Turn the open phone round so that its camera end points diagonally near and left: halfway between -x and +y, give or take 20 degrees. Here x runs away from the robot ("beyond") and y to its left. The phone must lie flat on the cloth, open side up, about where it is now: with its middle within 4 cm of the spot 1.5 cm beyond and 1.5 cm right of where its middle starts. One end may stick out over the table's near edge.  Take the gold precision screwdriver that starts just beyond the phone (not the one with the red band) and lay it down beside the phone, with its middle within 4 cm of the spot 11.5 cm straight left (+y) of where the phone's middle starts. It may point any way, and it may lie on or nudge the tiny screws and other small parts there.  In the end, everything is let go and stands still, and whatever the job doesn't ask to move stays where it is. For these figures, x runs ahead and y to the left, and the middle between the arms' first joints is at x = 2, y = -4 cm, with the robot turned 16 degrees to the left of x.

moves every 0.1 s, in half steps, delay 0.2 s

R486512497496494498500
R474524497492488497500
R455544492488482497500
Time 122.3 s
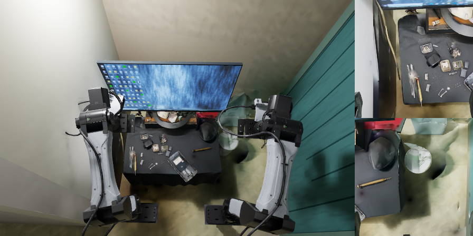C559 R582669339503588548600500494098 L452668346501587549600502495098

R441552488485478495500
R451542489489482495500
R453536489491486495500
R451538489493488495500
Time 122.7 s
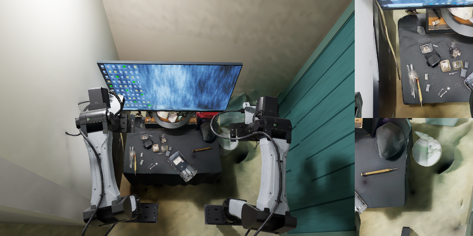C559 R574677338499592540600499506098 L452668346501587549600502495098

R442548488491486495500
R440552486491486495500
R443552490491488495500
R443550490491488495500
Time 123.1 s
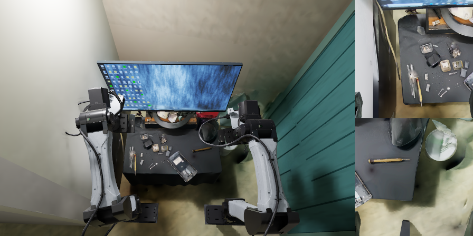C559 R565685336497594533599497517098 L452668346501587549600502495098

R443550490491488495500
R441552492491488495500
R443556492489488495500
R441560494487488495500
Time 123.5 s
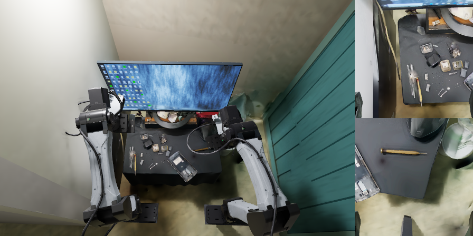C559 R554693334496596527596496528098 L452668346501587549600502495098

R441562494487488495500
R441560494487488495500
R441560492487486495500
R439560492487486495500
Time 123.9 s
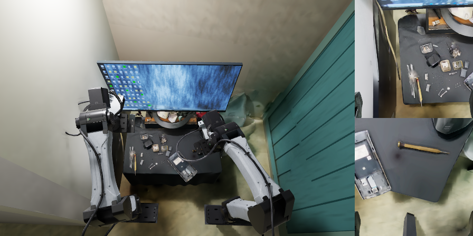C559 R544703333496598520592496538098 L452668346501587549600502495098

R441562490485486495500
R441564488485486493500
R441568488485486495500
R442566486485486495500
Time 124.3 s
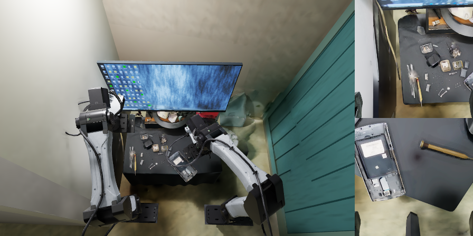C559 R533712332496599513588497547098 L452668346501587549600502495098

R448572487485486495500
R454574486485486495500
R462572486486486497500
R473556487486488497500
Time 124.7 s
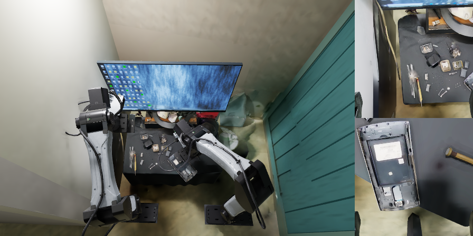C559 R524723331499600508583497555098 L452668346501587549600502495098

R481546488488490499500
R487542489490490499500
R491540487492490499500
R492538485490490499500
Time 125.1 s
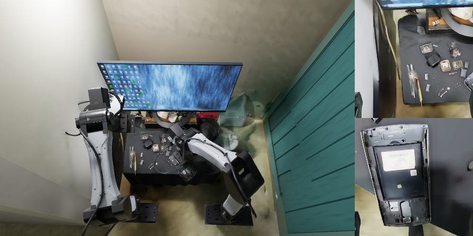C559 R520731331499600503581498559098 L452668346501587549600502495098

R494532484490492499500
R494526484492492499500
R498526482492494497500
R500526482492494497500
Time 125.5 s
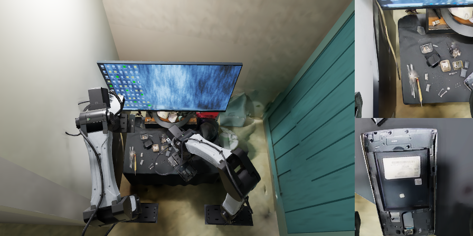C559 R518736331499600502579499561098 L452668346501587549600502495098

R502528482492496497500
R504526483492496497500
R504520483492496497500
R502514484492496497500
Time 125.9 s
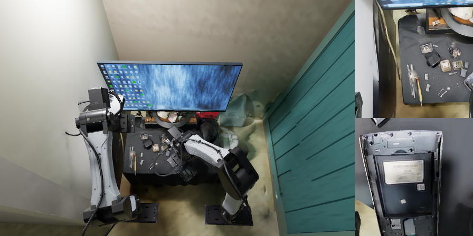C559 R518738331499600502579499562098 L452668346501587549600502495098

R504512483492496497500
R504510481492496497500
R506510481492496497500
R506510481492496497500
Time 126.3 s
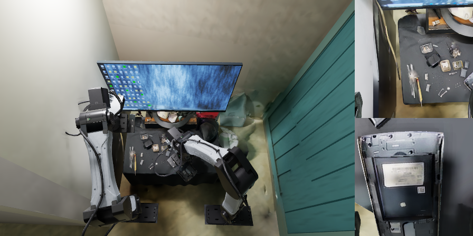C559 R517739331499600502579500562098 L452668346501587549600502495098

R506510481492496497500
R505506485494498497500
R505504489496498496500
R503500494
R504500496
